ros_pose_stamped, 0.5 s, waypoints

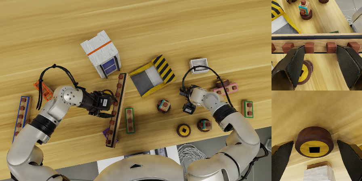R 250 -257 14, 23 -13 -97, 52 85 0, 68. L 231 47 134, -25 -66 -71, -94 35 1, 45. Camera 126 -11 894, 19 -4 -98, -18 -98 0
right_pose: {position: {x: 0.2501, y: -0.2569, z: 0.0142}, orientation: {x: 0.270, y: 0.954, z: -0.034, w: 0.128}}
right_gripper: {position: 0.0683}
left_pose: {position: {x: 0.2308, y: 0.0470, z: 0.1340}, orientation: {x: 0.529, y: -0.758, z: 0.215, w: 0.315}}
left_gripper: {position: 0.0452}

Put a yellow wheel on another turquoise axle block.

right_pose: {position: {x: 0.2498, y: -0.2569, z: 0.0132}, orientation: {x: 0.270, y: 0.954, z: -0.034, w: 0.129}}
right_gripper: {position: 0.0136}
left_pose: {position: {x: 0.2309, y: 0.0471, z: 0.1338}, orientation: {x: 0.529, y: -0.758, z: 0.214, w: 0.315}}
left_gripper: {position: 0.0000}
